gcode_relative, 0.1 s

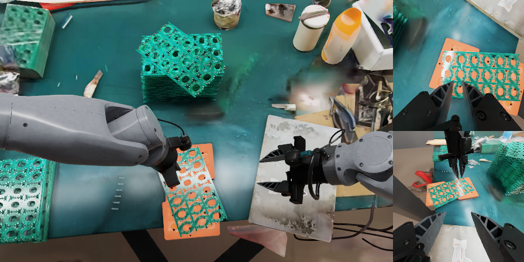R 335 -162 125, 5 73 -68, 100 -7 0, 50. L 346 47 58, 12 -22 -97, -88 -48 0, 16. Camera 101 -39 858, 40 5 -92, 12 -99 0

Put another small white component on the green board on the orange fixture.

T1 G91 G1 X0.0 Y0.0 Z0.0 A0.0 B0.0 C0.0 S49.8
T2 G91 G1 X-2.9 Y12.7 Z-0.5 A-0.4 B-0.2 C-1.6 S16.8
